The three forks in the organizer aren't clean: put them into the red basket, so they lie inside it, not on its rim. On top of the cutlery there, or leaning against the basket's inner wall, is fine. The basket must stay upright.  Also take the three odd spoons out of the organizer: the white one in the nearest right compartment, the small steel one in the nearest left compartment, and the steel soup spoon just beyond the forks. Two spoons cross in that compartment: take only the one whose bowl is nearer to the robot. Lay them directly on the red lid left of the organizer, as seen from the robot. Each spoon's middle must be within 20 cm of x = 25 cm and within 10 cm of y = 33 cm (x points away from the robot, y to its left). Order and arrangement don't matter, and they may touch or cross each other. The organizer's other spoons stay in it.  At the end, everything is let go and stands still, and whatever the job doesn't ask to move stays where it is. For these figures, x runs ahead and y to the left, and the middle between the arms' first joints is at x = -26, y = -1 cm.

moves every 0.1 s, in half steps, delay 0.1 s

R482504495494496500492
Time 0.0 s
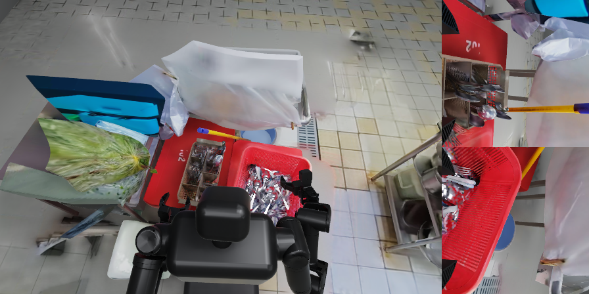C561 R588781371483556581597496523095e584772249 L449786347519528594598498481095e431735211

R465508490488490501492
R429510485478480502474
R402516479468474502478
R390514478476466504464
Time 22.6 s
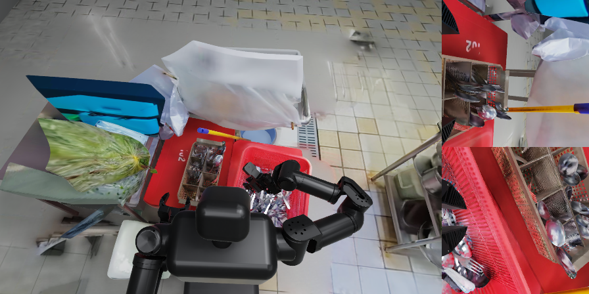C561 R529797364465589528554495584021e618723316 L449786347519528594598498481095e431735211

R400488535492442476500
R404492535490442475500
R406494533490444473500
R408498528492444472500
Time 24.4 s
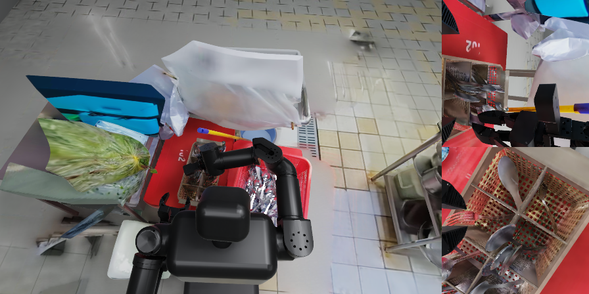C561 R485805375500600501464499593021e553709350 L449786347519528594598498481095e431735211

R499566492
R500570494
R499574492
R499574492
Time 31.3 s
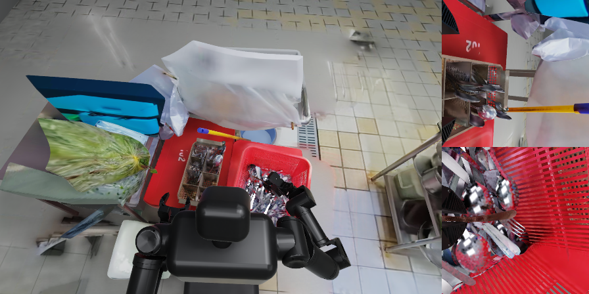C561 R565830373458578545562489577010e608762265 L449786347519528594598498481095e431735211

R500502502500500500523
R500502502500500500523
R500502502500500500519
R500502500500500500508
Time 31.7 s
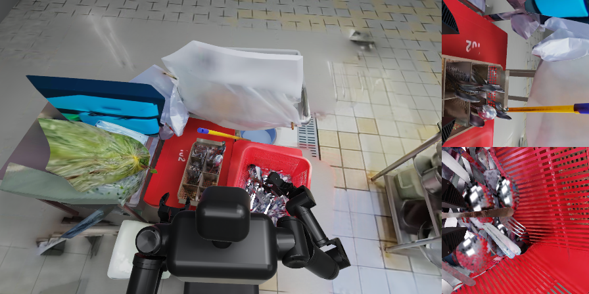C561 R565830374458578545562489577029e608762265 L449786347519528594598498481095e431735211

hold
hold
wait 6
R502486498 L503506508492502501492
R506474494 L505510516484504501492
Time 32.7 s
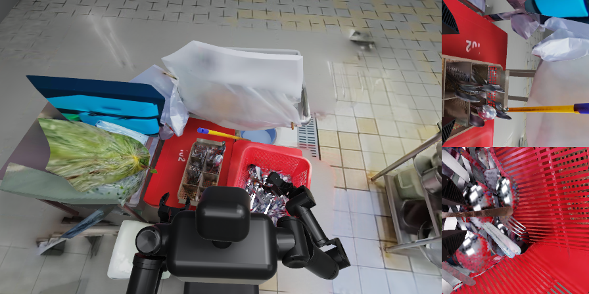C561 R566830374458579545563489577031e609762265 L449788347519531593598497481094e428737213

R511446487 L512512535474506504475e429540539
R519428481 L515520549464508506478e413580572
R528412474502506506500 L522512557462514507464
R536408465505512512500 L518508559462512507474
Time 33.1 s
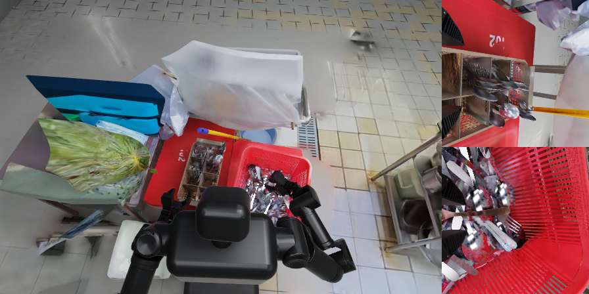C561 R569819371457578546563490577031e611759261 L452794353522552583597494478070e420747221

R543404457505516514500 L514510557458512507464e514674709
R547402453503518516500 L512510555456512507474e480640758
R549402455505520516500 L506510552454494503481e483598750
R549404457505520516500 L497516542450478501491e443542712
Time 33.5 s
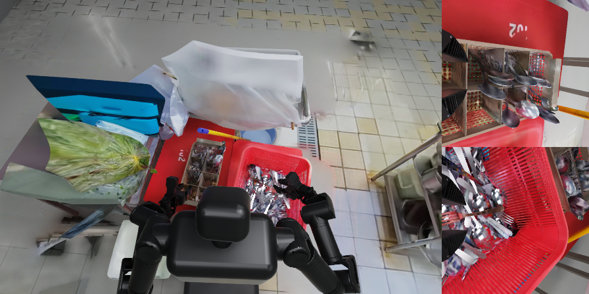C561 R578797361454571554574496567031e607755246 L455800360524572566597488479030e418770250

R538428467503514512500 L494514530442462498500e426512680
R527450480504510506500 L487516519433446495500e409486659
R511476489 L476530500423432493500e366442648
R502492496e504492496 L467550480415426494500e340398645
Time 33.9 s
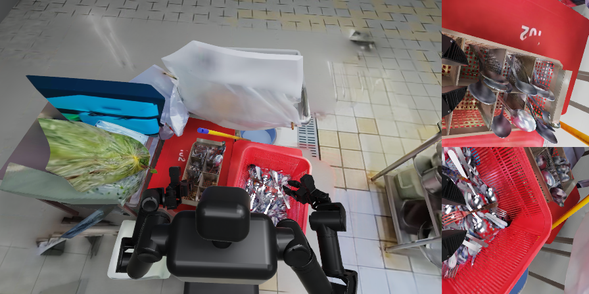C561 R584786356455567559579499561031e603755239 L459798367518581555597477502027e407770271

R496498498e508492499 L463568462416428498500e351376641
L461572457422426499500e387378632
L463580456430432505500e426396621
L467584462439442510500e464422611
